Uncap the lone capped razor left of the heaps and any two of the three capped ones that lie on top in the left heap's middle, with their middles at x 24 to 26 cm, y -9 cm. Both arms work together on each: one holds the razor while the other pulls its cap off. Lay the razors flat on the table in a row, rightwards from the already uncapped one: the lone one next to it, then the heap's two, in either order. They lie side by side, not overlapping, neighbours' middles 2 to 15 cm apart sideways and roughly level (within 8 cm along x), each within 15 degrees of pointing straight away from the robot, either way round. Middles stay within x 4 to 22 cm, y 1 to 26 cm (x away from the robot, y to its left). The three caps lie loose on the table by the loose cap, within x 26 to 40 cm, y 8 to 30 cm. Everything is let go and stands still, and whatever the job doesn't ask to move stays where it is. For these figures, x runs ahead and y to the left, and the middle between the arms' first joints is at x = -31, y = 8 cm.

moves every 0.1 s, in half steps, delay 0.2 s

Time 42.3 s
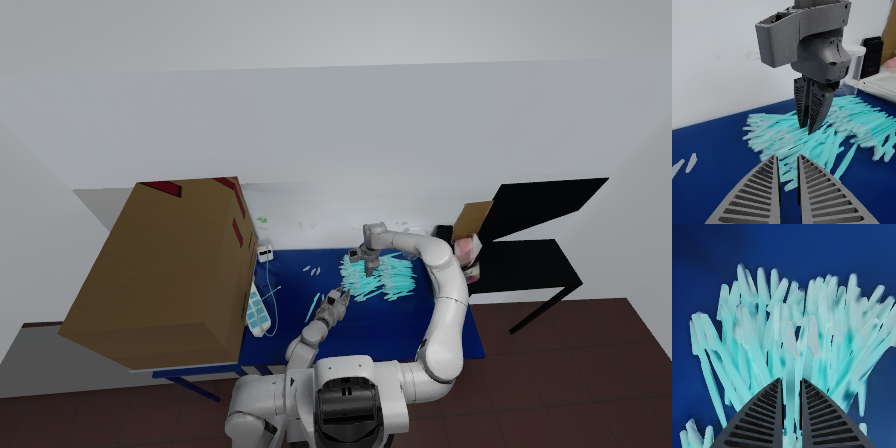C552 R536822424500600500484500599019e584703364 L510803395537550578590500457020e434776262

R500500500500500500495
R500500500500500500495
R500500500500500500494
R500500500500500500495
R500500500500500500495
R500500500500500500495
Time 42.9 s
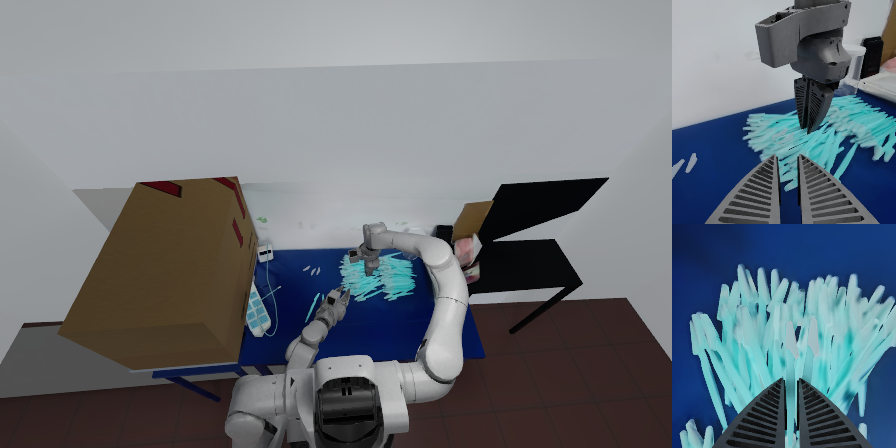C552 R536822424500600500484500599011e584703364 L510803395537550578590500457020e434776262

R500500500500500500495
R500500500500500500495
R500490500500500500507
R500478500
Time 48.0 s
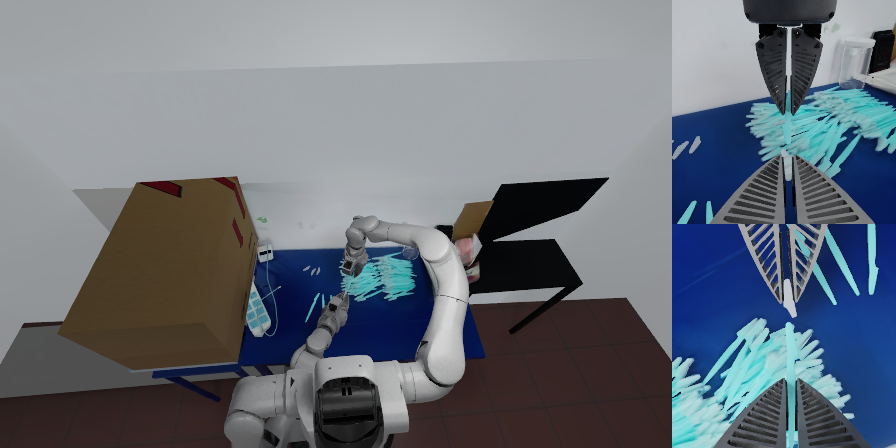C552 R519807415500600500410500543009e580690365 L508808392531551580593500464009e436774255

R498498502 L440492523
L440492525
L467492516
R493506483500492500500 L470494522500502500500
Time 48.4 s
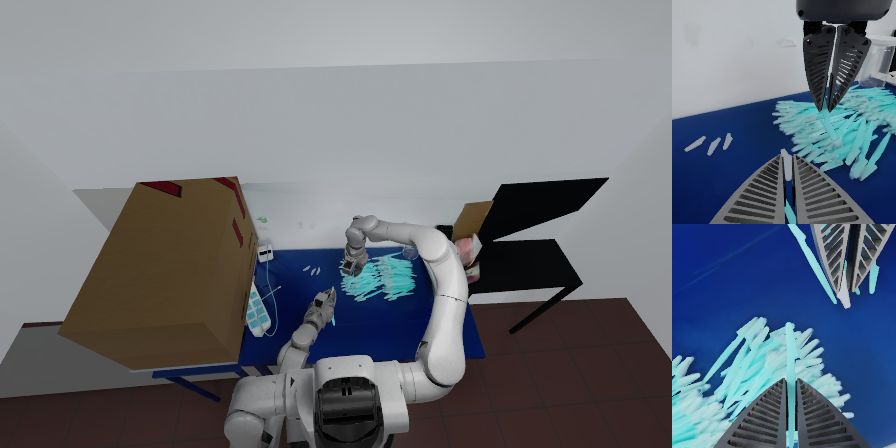C552 R519807415500600500410500543009e579689365 L494808397530551581594500465009e430773255

R486510467500484500500 L459498535
R483512461500480498500 L451500540
R478516450500480498500 L474506550
R473520438498478500500 L491510564498502500500
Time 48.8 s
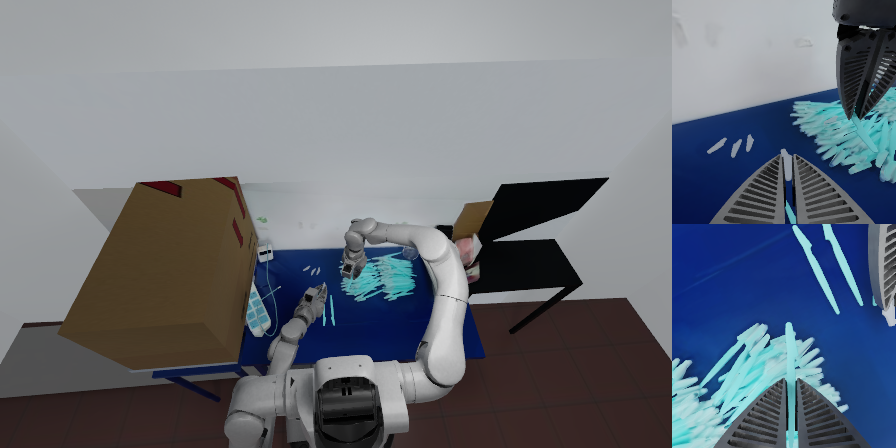C552 R517808412500600500407500537009e579688365 L484808402530551580594501465009e427773259

R476520442498480500500 L499506564
R476522442500480498500 L509506567
R475524438500478498500 L521512568
R480522448500482500500 L524506556
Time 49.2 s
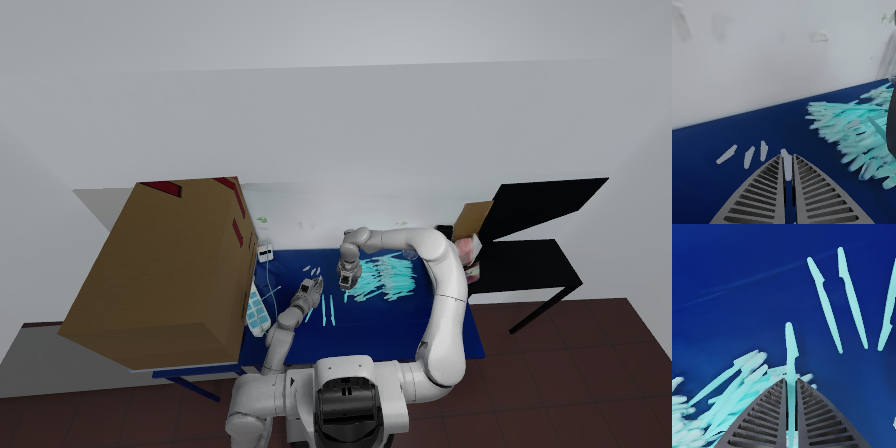C552 R512811400500600500403500523009e578687365 L481812413530553579594501465009e426775269

R482528452500480500500e494514504 L518508558
R480538448500476498500e488522505 L519518562500498498500
R481528458498482500500 L515510545
R483528465500482500500 L511510539
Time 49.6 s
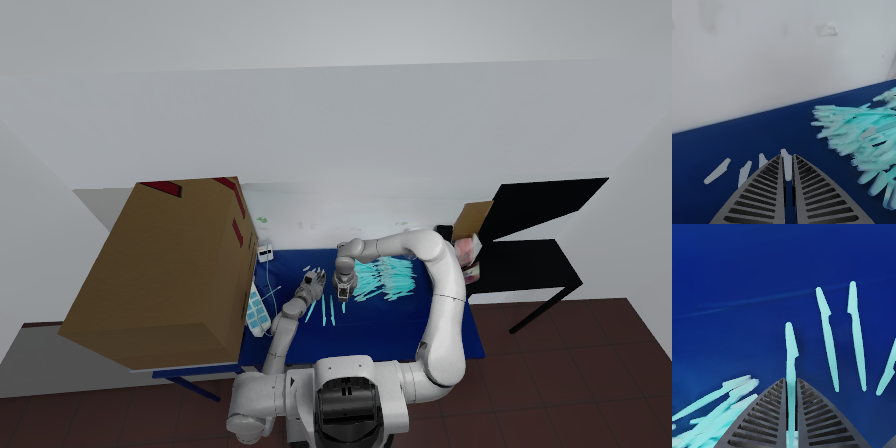C552 R508816391501600501400501508009e576687365 L484817423530554579593500464009e428776279

R481532464500474500500 L507522541
R488532469498482500500 L506520529
R499526484498494500500 L505510514
R504516496500500500514 L506502504502500500514
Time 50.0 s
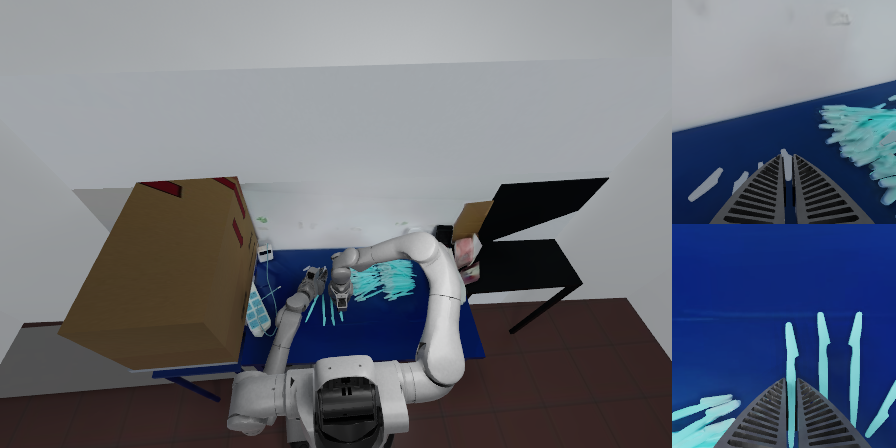C552 R504822384500600501400500494009e573690366 L485822430530554579594499465009e430776285

R504510498500500500511 L504498504502500500513
R504502498500500500506 L504490504502502500508
R504498498 L504488504
R504476498 L496468498
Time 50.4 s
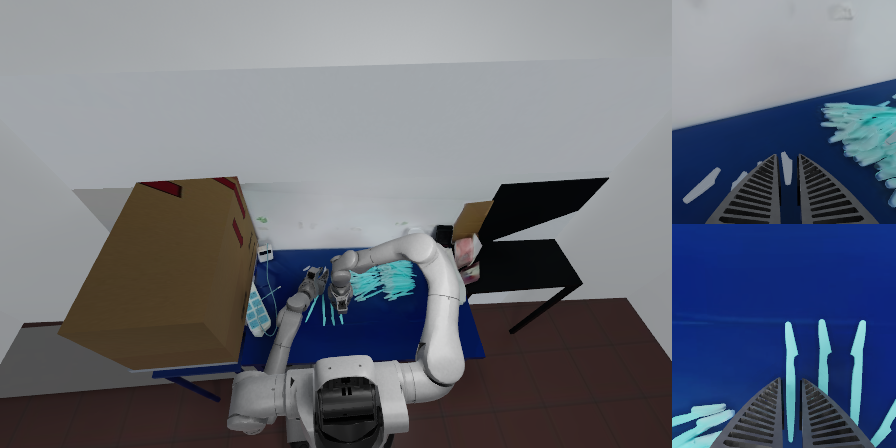C552 R504824383500600500400500493019e573691366 L486823431530554579594500465020e430776286

R502454498 L490450493
R501452510500500500531 L486446471502500500540
R502458524500500500531 L488452449500500500540
R506462531500500500518e510494497 L487458437498500498540
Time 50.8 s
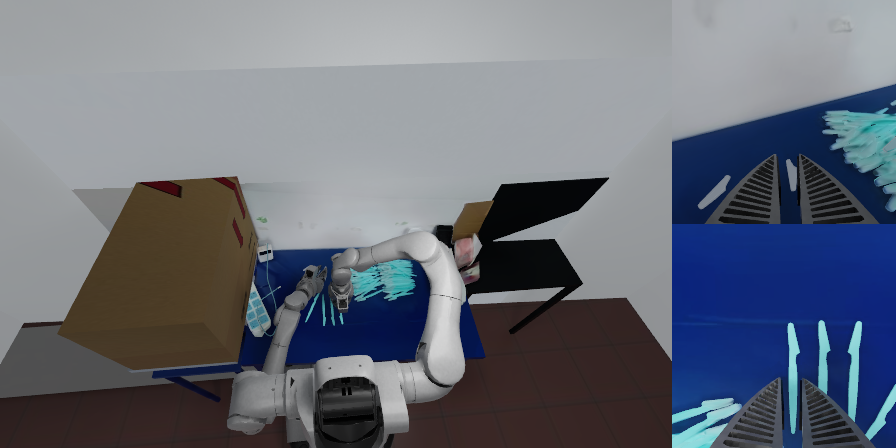C552 R504819383500600500400500493025e574689366 L484817430529553579594501465029e429776285

R502474522e508500499 L493472455500502498523
R504478520 L498474454500502498513
R504474522 L492464445
R502468528 L491460439
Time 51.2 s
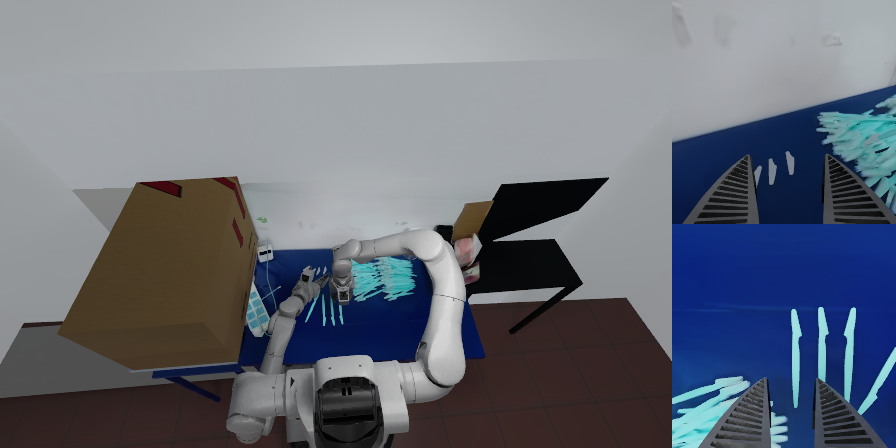C552 R505813388500600500400501493049e576687365 L480810421529553580594501465077e427775277

R500474520 L495474456
R501478516 L499478462
R501480516 L499476464
R501480516 L499478466
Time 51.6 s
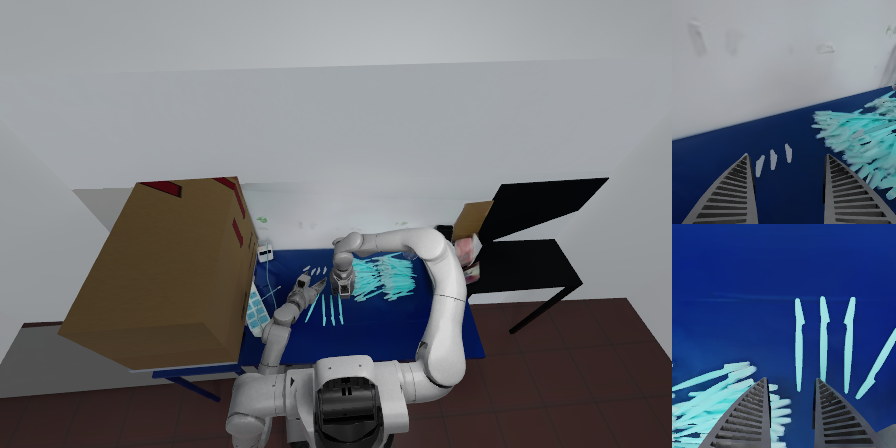C552 R506808392501600500400501492049e576685365 L478804412529553580594501466079e425774270

R499484512 L500482472
R499486508 L502484478
R500488506 L503486482
R498490506 L505488484
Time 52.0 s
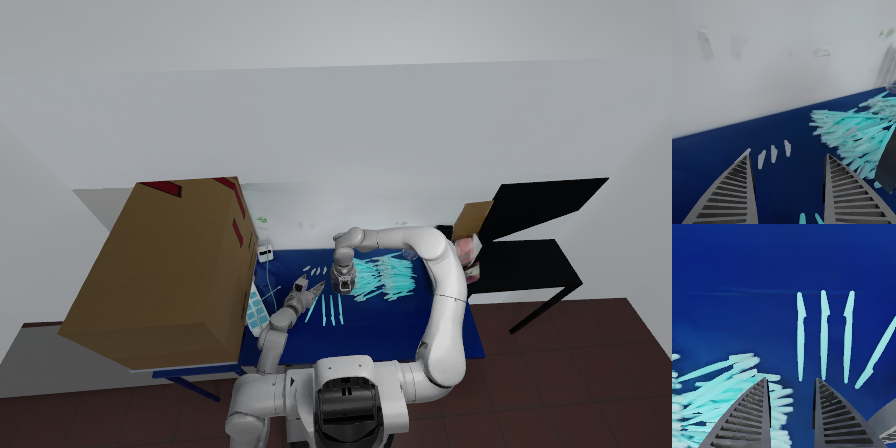C552 R507805395501600500400501492049e576685365 L476801406529553580594501466079e424774265

R498492506 L505490486
R498492504 L505490488
R498492502 L505492488
R498492504 L505490488
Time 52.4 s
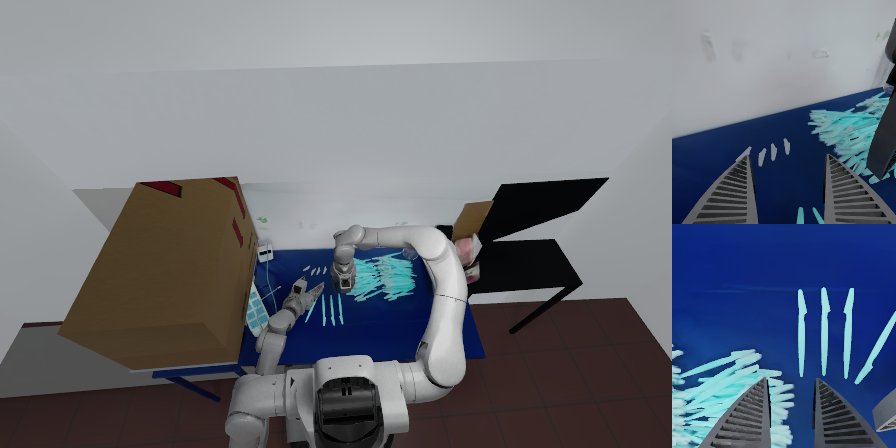C552 R507804396501600501400501493049e576684365 L475799404529553580594501466079e423773263

R498492504 L505492488
R496494502 L507494492
R496496500 L506496494
R496498500 L508494497
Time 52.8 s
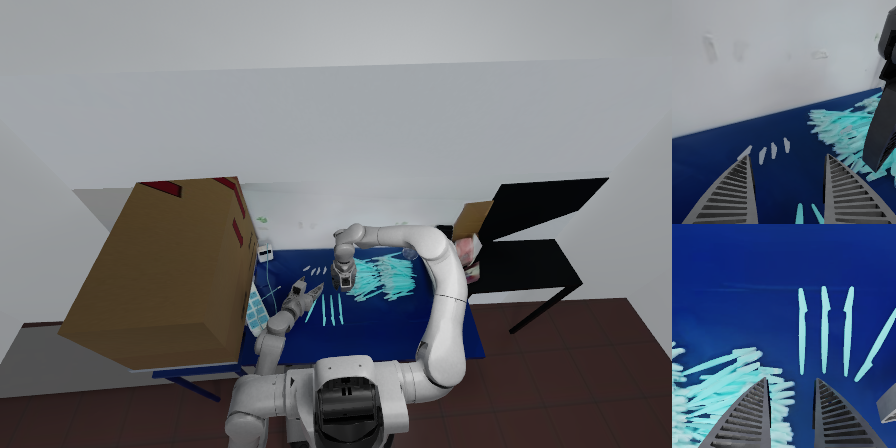C552 R507803397501600501400501493049e576684365 L475798403529553580594501466079e423773262

R496498498 L508494499
R496498498 L508494499
L508494499
L506494498
L504496500
hold
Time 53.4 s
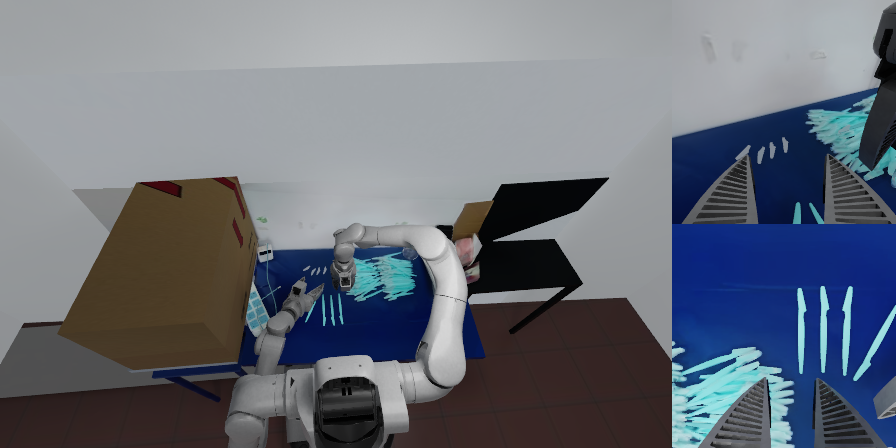C552 R507803397500600500400500493049e576684365 L475798402529553579594500465079e423773262

hold
hold
hold
hold
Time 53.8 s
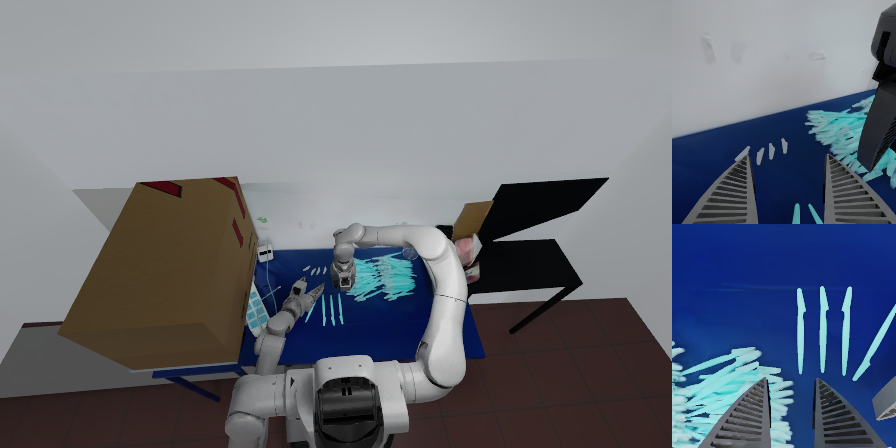C552 R507803397500600500400500493049e576684365 L476797402530553579594500465079e423773262

hold
hold
hold
hold
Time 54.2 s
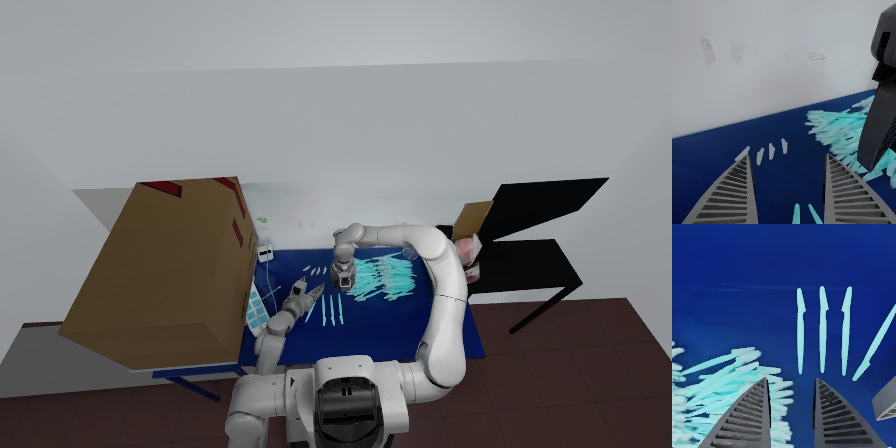C552 R507803397500600500400500493049e576684365 L476797402530553579594500465079e423773262

hold
hold
hold
hold
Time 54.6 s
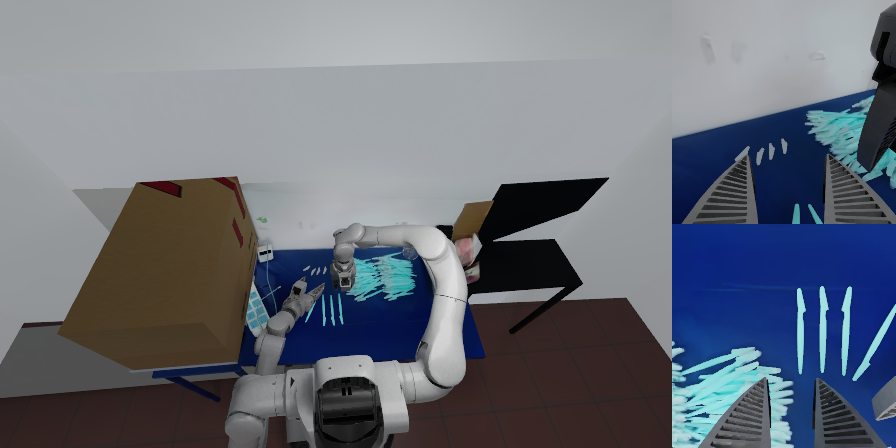C552 R507803397500600500400500493049e576684365 L476797402530553579594500465079e423773262

done
